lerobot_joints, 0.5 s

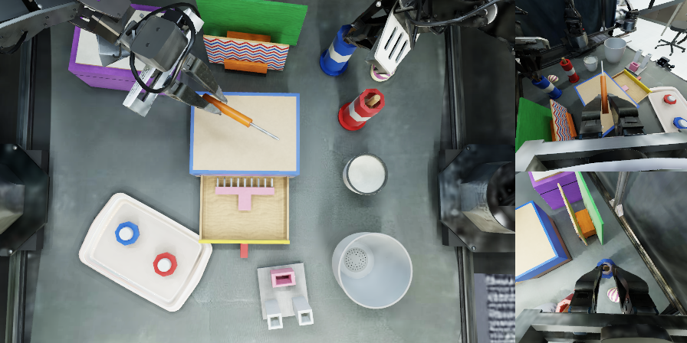R joints -50 -8 37 26 28 -40, 279 -181 135, 28 51 -82, 88 -48 0, 14. L joints 42 7 24 -69 61 110, 140 42 182, -46 -74 -50, -85 53 0, 12. Camera -5 -1 700, 8 -3 -100, 0 -100 3
{"right_j1.pos": -50.4, "right_j2.pos": -7.8, "right_j3.pos": 37.5, "right_j4.pos": 26.1, "right_j5.pos": 28.4, "right_j6.pos": -40.2, "right_grip.pos": 23, "left_j1.pos": 42.3, "left_j2.pos": 6.8, "left_j3.pos": 23.9, "left_j4.pos": -69.4, "left_j5.pos": 61.1, "left_j6.pos": 109.9, "left_grip.pos": 20}

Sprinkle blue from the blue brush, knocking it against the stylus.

{"right_j1.pos": -50.1, "right_j2.pos": -9.0, "right_j3.pos": 36.6, "right_j4.pos": 24.9, "right_j5.pos": 29.1, "right_j6.pos": -38.9, "right_grip.pos": 0, "left_j1.pos": 42.3, "left_j2.pos": 6.8, "left_j3.pos": 23.9, "left_j4.pos": -69.4, "left_j5.pos": 61.1, "left_j6.pos": 109.9, "left_grip.pos": 0}
